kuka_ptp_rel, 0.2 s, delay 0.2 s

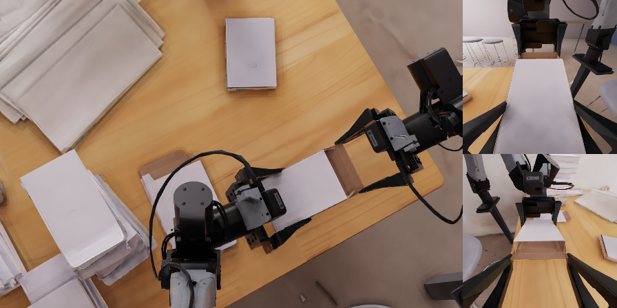R joints -1 96 50 -31 -67 -75, 294 -161 115, 10 92 -39, 99 -12 -2, 82. L joints -31 122 57 34 62 26, 307 -52 80, -12 -97 -23, -99 12 2, 86. Camera 206 120 1264, 17 -11 -98, -52 -86 0

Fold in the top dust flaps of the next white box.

R: PTP_REL {A1 0.56, A2 -0.17, A3 0.68, A4 -1.40, A5 2.22, A6 -0.46}
R: GRIP(78.7)
L: PTP_REL {A1 -0.22, A2 -0.01, A3 0.15, A4 -0.09, A5 0.15, A6 0.24}
L: GRIP(83.0)
